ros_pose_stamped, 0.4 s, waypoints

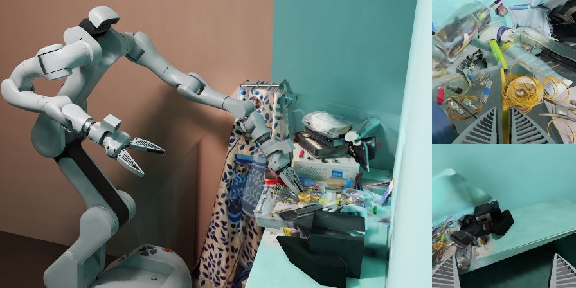R 344 -265 301, 92 1 -38, -10 -96 -28, 119. L 777 162 76, 65 -17 -74, -25 -97 0, 16. Camera 1074 -1599 916, -33 88 -34, 94 35 0
right_pose: {position: {x: 0.3439, y: -0.2655, z: 0.3005}, orientation: {x: -0.823, y: 0.122, z: -0.548, w: 0.088}}
right_gripper: {position: 0.1187}
left_pose: {position: {x: 0.7768, y: 0.1617, z: 0.0761}, orientation: {x: 0.926, y: -0.120, z: 0.355, w: 0.045}}
left_gripper: {position: 0.0159}

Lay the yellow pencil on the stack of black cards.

left_pose: {position: {x: 0.7756, y: 0.1602, z: 0.0763}, orientation: {x: 0.927, y: -0.122, z: 0.351, w: 0.047}}
left_gripper: {position: 0.0098}
